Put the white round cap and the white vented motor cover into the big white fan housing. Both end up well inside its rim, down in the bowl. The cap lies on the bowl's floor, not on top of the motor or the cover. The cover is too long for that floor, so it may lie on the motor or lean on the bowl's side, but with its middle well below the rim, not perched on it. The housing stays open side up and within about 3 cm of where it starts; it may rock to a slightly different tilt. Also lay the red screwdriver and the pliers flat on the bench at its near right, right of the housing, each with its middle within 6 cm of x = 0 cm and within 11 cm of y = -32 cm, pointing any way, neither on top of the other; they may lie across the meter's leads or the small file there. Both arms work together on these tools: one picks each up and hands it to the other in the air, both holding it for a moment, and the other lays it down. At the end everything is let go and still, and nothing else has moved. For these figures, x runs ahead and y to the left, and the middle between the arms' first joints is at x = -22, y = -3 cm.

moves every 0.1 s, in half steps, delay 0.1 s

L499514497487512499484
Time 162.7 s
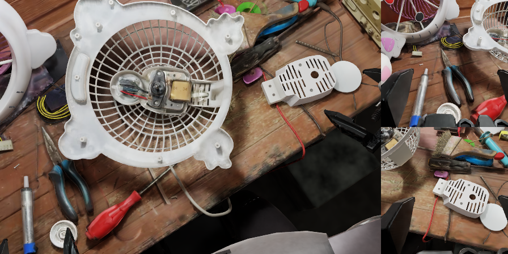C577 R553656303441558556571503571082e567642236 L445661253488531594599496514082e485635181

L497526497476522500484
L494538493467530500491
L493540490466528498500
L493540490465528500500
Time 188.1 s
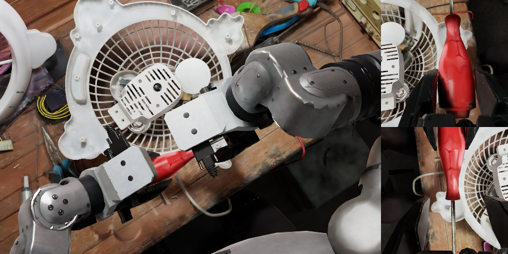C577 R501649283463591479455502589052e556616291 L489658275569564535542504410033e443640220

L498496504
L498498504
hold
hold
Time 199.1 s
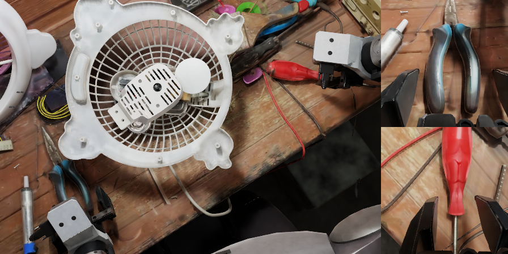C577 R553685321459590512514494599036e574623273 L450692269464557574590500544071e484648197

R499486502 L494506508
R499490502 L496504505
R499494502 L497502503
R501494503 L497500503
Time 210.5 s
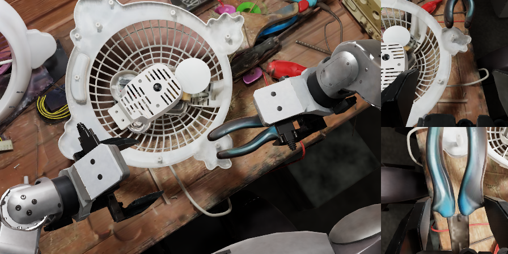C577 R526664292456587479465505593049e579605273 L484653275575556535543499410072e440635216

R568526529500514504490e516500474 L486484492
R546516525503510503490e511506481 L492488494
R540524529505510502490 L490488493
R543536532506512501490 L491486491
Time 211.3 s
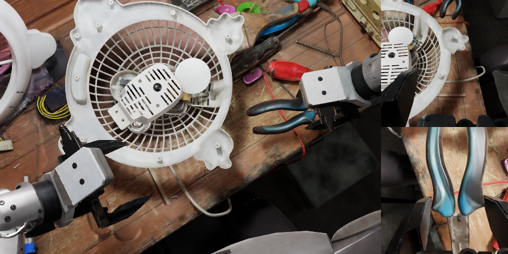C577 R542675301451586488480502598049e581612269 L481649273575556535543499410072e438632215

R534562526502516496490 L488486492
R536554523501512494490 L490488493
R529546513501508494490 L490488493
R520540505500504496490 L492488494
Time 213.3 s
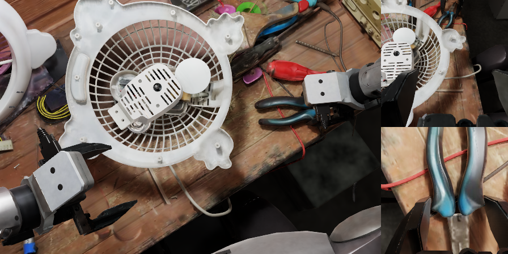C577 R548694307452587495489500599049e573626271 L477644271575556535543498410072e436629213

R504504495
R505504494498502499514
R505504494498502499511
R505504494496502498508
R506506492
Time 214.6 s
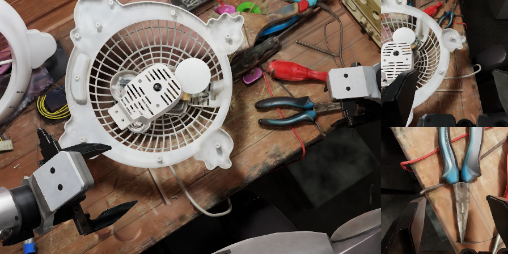C577 R557684305455589493490503599059e578619270 L477644271575556535543498410072e436629213

R489486510504500506500
R493490510
R497490512
R498492510
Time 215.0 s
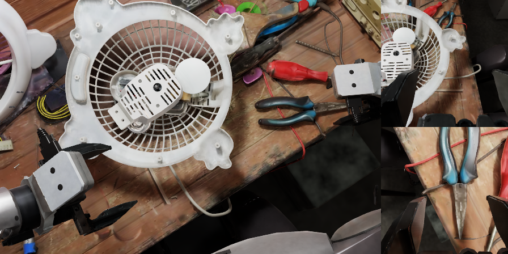C577 R556682305453588493489503599059e579617269 L477644271575556535543498410072e436629213

R499492508
R499494506
R500496504
hold
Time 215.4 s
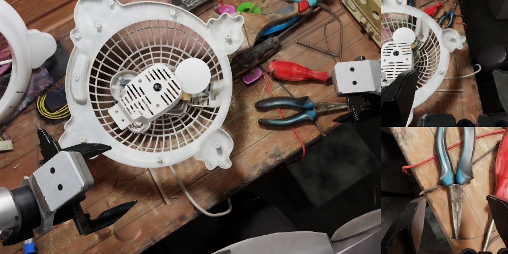C577 R556681306452588494490502599059e579617269 L477644271575556535543498410072e436629213

hold
hold
hold
hold
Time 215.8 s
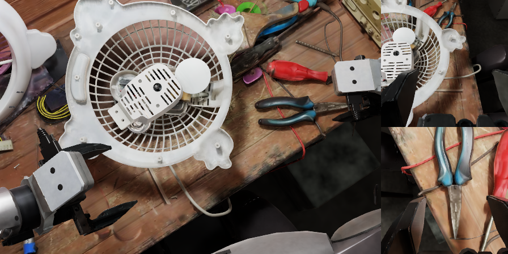C577 R555681307452588494490501599059e579617269 L477644271575556535543498410072e436629213

hold
hold
hold
hold
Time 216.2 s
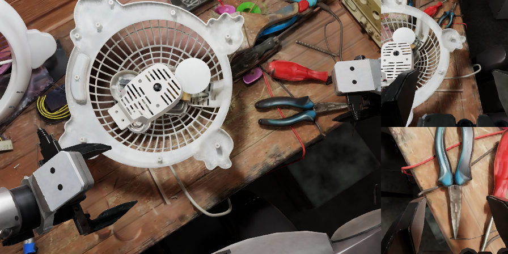C577 R555681307452588494490501599059e579617269 L477644271575556535543498410072e436629213

hold
hold
hold
hold
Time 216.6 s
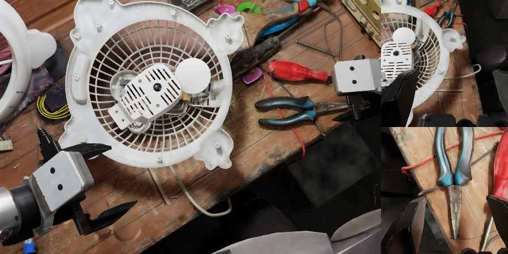C577 R555681307452588494490501599059e579617269 L477644271575556535543498410072e436629213

hold
hold
hold
hold
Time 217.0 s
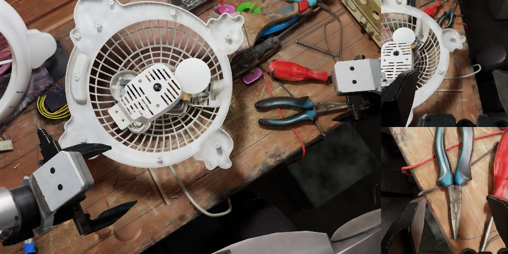C577 R555681307452588494490501599059e579617269 L477644271575556535543498410072e436629213

done
